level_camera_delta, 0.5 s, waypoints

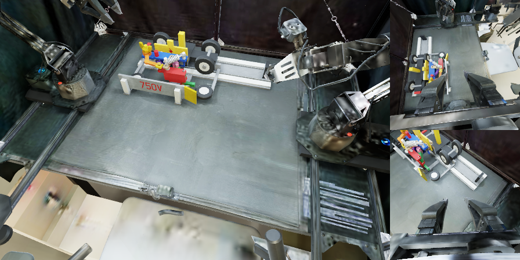R 233 497 578, -35 71 61, 86 -1 51, 44. L -222 347 638, 69 70 -20, -27 0 -96, 41. Camera 708, -1 81 59, 100 1 0

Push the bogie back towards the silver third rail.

R500500501500500500501 L505505500501499502501
